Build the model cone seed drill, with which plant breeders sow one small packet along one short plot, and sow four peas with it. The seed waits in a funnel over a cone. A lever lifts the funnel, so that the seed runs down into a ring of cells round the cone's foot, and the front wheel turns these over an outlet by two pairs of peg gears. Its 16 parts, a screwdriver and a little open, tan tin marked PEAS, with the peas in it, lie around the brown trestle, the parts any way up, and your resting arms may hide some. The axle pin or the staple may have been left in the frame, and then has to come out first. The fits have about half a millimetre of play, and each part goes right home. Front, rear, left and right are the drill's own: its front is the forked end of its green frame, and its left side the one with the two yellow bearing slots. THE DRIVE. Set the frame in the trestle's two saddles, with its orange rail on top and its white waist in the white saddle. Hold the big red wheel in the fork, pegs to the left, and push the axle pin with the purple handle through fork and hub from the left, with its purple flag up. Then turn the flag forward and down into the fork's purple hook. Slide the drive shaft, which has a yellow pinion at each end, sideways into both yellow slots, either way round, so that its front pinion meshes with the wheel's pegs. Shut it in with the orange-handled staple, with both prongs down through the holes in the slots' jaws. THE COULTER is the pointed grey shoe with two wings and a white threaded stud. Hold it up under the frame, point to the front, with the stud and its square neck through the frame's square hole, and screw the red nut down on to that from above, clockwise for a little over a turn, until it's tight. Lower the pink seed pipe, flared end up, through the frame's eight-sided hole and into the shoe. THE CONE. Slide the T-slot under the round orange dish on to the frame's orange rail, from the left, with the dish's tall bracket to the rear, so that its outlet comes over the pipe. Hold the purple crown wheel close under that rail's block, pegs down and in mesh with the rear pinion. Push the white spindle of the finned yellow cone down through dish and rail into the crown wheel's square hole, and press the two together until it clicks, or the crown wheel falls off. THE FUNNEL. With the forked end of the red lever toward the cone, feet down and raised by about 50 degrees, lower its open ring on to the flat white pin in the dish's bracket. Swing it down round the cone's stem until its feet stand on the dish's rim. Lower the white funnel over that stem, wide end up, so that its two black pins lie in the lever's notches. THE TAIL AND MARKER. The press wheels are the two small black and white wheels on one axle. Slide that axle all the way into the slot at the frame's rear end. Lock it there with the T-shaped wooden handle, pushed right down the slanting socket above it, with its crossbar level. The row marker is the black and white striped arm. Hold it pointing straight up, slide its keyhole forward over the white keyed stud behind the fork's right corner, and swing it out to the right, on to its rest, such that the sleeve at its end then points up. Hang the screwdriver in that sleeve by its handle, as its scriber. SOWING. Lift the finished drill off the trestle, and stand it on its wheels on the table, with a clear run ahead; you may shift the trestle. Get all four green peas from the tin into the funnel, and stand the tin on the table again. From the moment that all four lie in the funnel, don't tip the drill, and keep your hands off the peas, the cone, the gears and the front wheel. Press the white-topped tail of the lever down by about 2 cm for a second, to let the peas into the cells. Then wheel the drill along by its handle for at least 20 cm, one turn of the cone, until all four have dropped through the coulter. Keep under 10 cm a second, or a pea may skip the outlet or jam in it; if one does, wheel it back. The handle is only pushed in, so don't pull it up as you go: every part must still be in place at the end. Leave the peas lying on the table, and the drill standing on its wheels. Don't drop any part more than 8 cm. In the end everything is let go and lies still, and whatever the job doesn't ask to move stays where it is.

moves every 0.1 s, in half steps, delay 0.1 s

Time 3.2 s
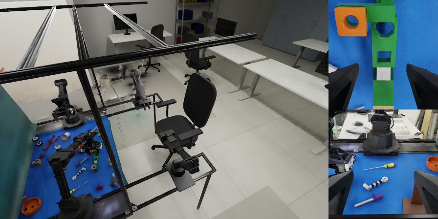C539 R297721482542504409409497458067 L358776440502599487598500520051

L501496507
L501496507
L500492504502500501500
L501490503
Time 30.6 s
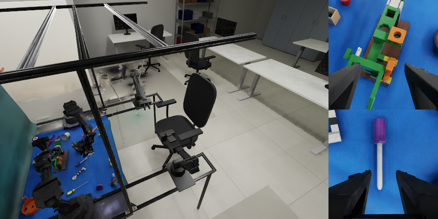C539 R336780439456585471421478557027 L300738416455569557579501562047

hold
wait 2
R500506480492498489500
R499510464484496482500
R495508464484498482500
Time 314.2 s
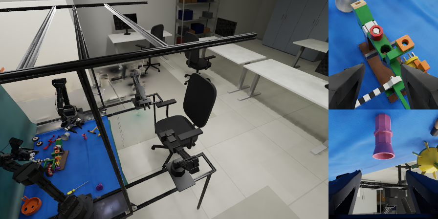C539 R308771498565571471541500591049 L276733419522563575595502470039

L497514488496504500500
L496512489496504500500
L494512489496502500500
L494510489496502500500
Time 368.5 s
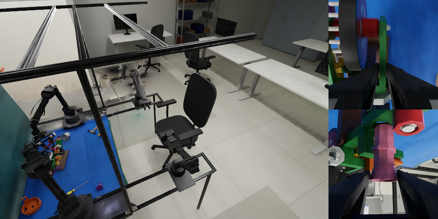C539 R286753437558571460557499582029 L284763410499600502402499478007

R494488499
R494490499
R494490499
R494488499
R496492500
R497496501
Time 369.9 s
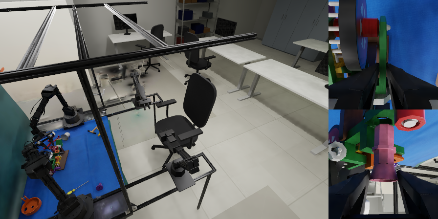C539 R286751437557571459558501581029 L284763410499600502402499478007

R496504503492500494490
R500504504494500495490
R502504505
R503504504
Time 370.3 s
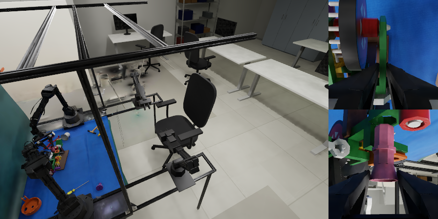C539 R285751436559567455559503581029 L284763410499600502402499478007

R502506505
R502506505
R500506504
R501502503
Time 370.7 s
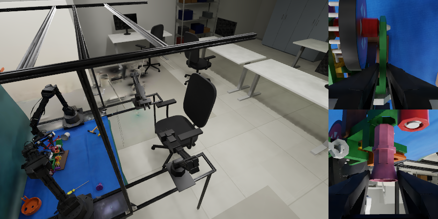C539 R285751437559567455559503581029 L284763410499600502402499478007

hold
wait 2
R500504500
R500506500498502499490
R500510500
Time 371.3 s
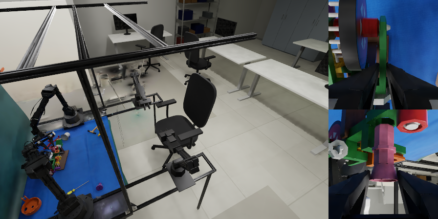C539 R285752437559567455558503581029 L284763410499600502402499478007

R498510499
R498510499
R498514499
R500520500
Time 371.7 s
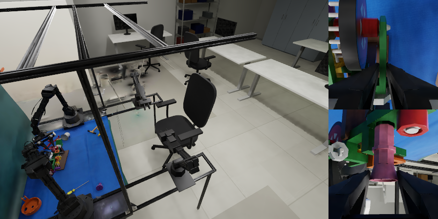C539 R285753437559566454559504581029 L284763410499600502402499478007

R500524500
R500524500
R500526500
R500530500
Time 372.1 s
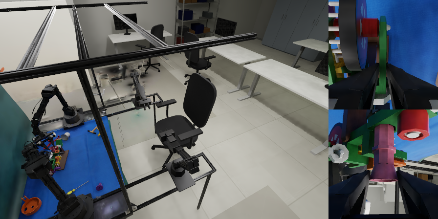C539 R285754437559566453559505581029 L284763410499600502402499478007

R500528500
R500530500
R500532500
R500528500
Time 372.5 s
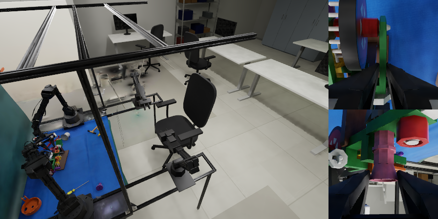C539 R285756437559566453559505581029 L284763410499600502402499478007

R500522500
R500518500
R500518500
R500514500
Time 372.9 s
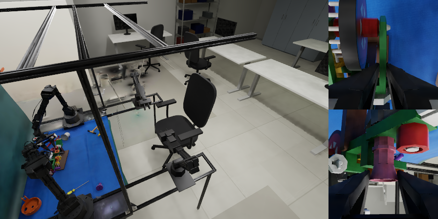C539 R285758437559566453559504580029 L284763410499600502402499478007

R499508502
hold
R499504502
hold
R500504500
R502506501
R502508501
R502508501503500499490
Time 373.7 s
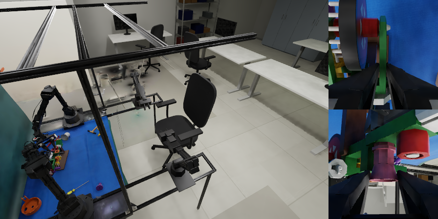C539 R285759437559566454559504581029 L284763410499600502402499478007

R500506500
R500504500
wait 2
R500502500502500501521 L500500500500500500514
R500502500502500501521 L499500502500500500508
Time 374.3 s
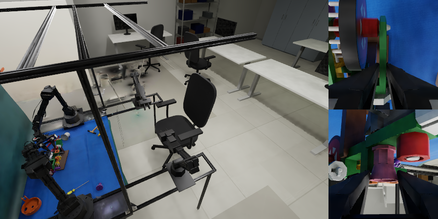C539 R285760437559567454559503581030 L284763410499600502402499478008

R500500500500500500517
R503492499
R503492499
R501494498
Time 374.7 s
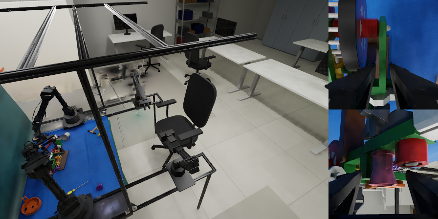C539 R285761437559567455559502581049 L284764410499600502402500478015

R501494498
R492484507499500497500 L504482495498500499500
R481474517 L509466491497500496500
R471464519 L500452496500500500500
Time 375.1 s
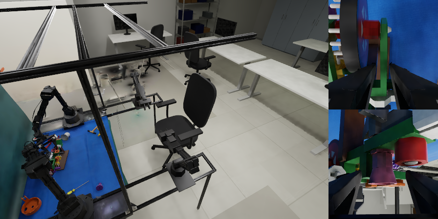C539 R285760438559567456559502581049 L285763410501600501402501478015

R469460519496500503500 L493440506505500504500
R481472513 L490450506506500507500
R492484507 L493464506506500505500
R500494504 L494476504
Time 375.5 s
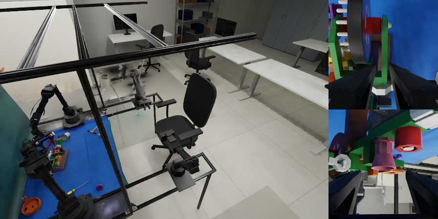C539 R281755440559567455558503581049 L285758410501600500402501479014

R499494502 L495480502
R499494502 L495480502
R499494502 L495480502
R499496502 L496484500
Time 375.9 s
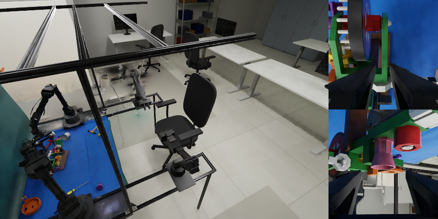C539 R280755441559567455558503581049 L285757410500600501402501479014

L497490501
L496496498
hold
hold
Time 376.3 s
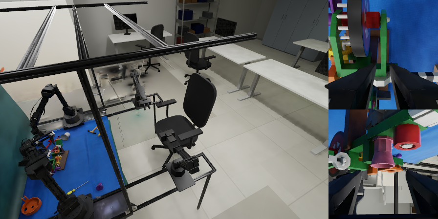C539 R280755441559567455559503581049 L284756410499600502402500479014

hold
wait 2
R484498506 L501488474503502495500
R468496511501500498500 L501476447506506487500
R460496514 L499474431507504486500
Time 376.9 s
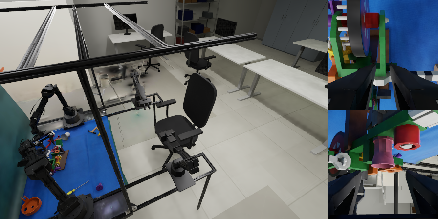C539 R278754441559567455559502581049 L284752407501600505402502482014

R455496516 L501482423504500486500
R456496519 L508484422504498486500
R457494517 L511486425503498488500
R457496517 L504500420500496491506
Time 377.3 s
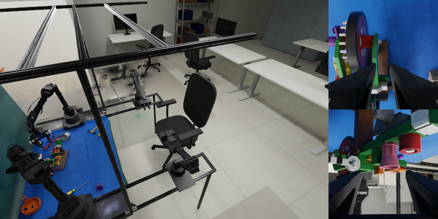C539 R271754444559566455559502580049 L283748396506599509402508483014

R456494519 L496514419495494491506
R457494517 L494518420494494493500
R464494512 L488530422494494495500
R471494506 L484538422492494498500
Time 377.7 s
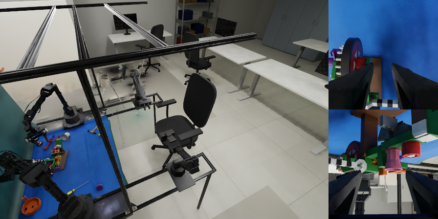C539 R262753448560567455560501580049 L280748380508599508403510480020

R477494502496498503500 L480544424491494500500
R484494497 L479550428490496502500
R491494496 L478556430492498503500
R496494494 L477560432492498503500
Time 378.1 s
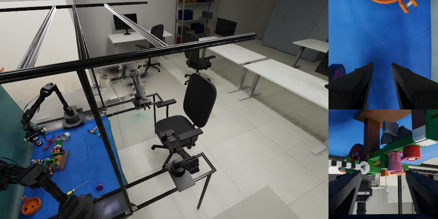C539 R260753449559567455560501580049 L276752370504600505403506477020

R498494495 L489548453
R497494492 L492554452496500500500
R497494492 L490564447496504500500
R500496496 L486570436496504503500
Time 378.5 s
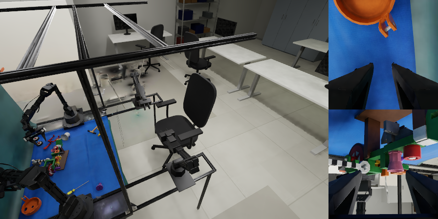C539 R259753449559567455559502581049 L272758361499600503403500477020

L493556450
L502556459497502496500
L509558467497506496500
L508556468497506496500
